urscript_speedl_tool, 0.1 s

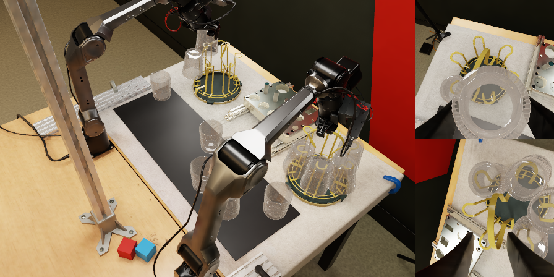R 336 706 704, 30 92 26, -47 38 -80, 37. L -3 661 1089, 32 82 47, 83 0 -56, 70. Camera 969, 0 74 68, 100 0 0

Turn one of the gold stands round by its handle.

speedl(in_tool([-0.011, 0.019, 0.138, -0.03, -0.01, 0.00]), a=5) # right
rq_move(163) # right
speedl(in_tool([-0.114, 0.011, 0.142, 0.03, 0.02, -0.01]), a=5) # left
rq_move(181) # left
